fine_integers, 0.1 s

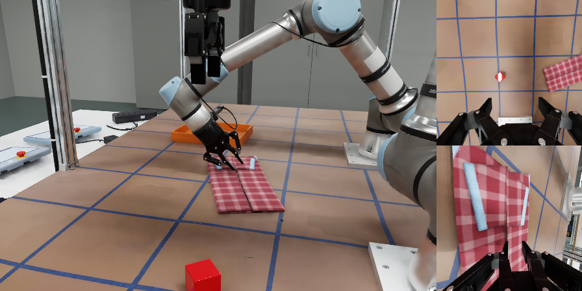R 472 -70 43, -60 -22 -77, -72 -25 64, 29. L 438 392 359, 0 0 -100, 1 -100 0, 88. Camera 276 967 441, 23 -92 -31, -97 -24 1
47175,-7021,4317,20583,-14552,-5196,2861,43818,39197,35861,-31414,-110,26,8840

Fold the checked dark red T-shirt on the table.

47241,-6402,5572,20601,-14559,-5185,2910,43829,39182,35871,-31412,-112,25,8840
